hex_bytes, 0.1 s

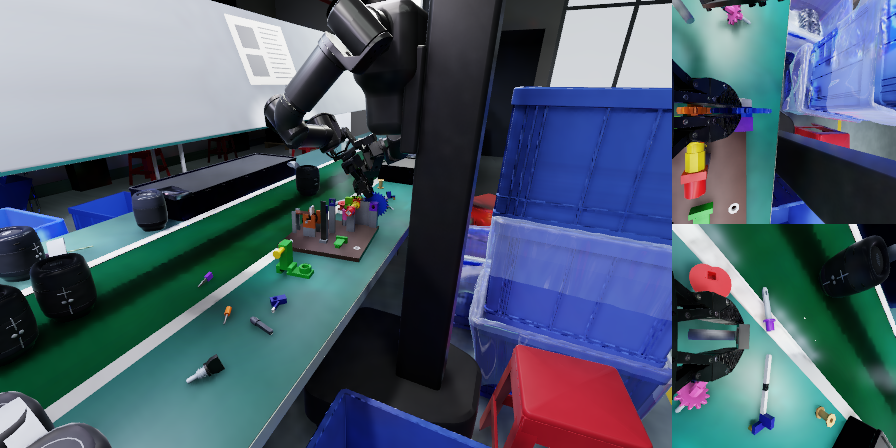R 113 444 1481, -18 82 55, 94 -2 33, 32. L 130 394 1252, 51 84 -17, -34 2 -94, 8. Camera 533, 0 38 92, 100 0 0

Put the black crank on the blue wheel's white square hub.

7A27E47B48B685F6BAFFF800800800800800800FFF
